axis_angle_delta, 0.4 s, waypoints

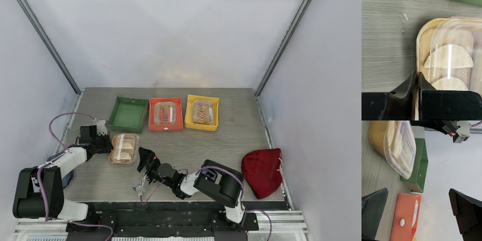R 260 100 107, 50 84 -20, 13 16 98, 93. L 342 283 41, 61 -16 -78, -1 -98 19, 3. Camera -92 -46 940, 55 -3 -83, -1 -100 3

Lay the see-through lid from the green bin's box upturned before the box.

right position: 1.9 2.7 -3.3; rotation: -0.56 -0.58 0.59 2.6
left position: -0.3 0.7 -0.9; rotation: 0.75 -0.11 0.65 1.4; gripper: 0.0
